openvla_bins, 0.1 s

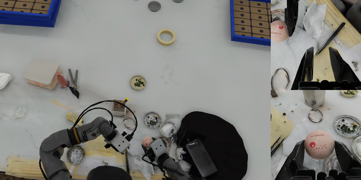R 57 230 969, -50 -40 77, 82 -51 27, 50. L -44 249 933, 49 68 54, -67 69 -27, 26. Camera 1030, 2 -42 -91

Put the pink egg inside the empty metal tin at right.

131 128 128 127 129 129 137 129 132 127 130 129 137 80
